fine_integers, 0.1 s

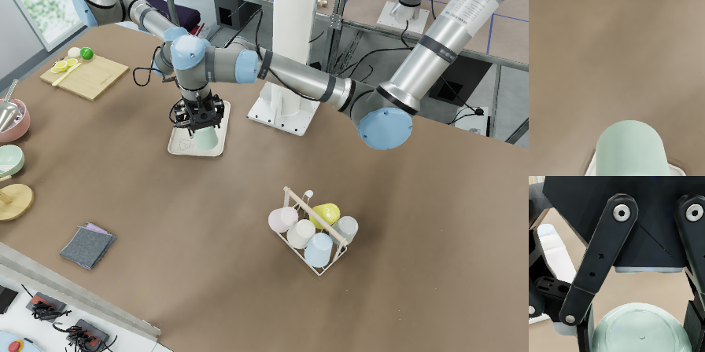R 437 -108 250, 58 56 -60, 70 -72 0, 88. L 441 -108 280, -12 -12 -99, 69 -72 0, 62. Camera 977 342 1028, -50 -23 -83, -41 91 0
43705,-10822,24953,-23539,-9518,-11816,8820,44072,-10783,27961,28479,11450,-2395,6183

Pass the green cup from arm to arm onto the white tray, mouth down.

44042,-10643,24647,-23562,-9510,-11813,8820,44073,-10787,27974,28474,11454,-2395,2184
